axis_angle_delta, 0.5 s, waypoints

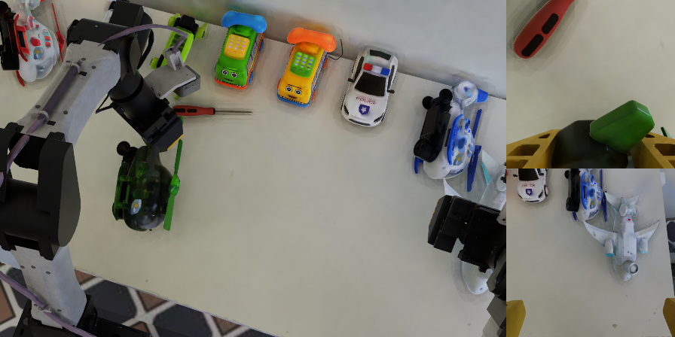R 272 -274 325, 48 0 -88, -2 -100 -2, 94. L 355 206 83, -6 -31 -95, -48 -82 30, 44. Camera 42 -46 1061, 28 9 -95, 29 -96 0

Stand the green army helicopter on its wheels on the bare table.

right position: 0.0 0.0 0.0
left position: -0.2 -7.5 1.6; rotation: -0.91 -0.23 0.34 30.2; gripper: 0.0
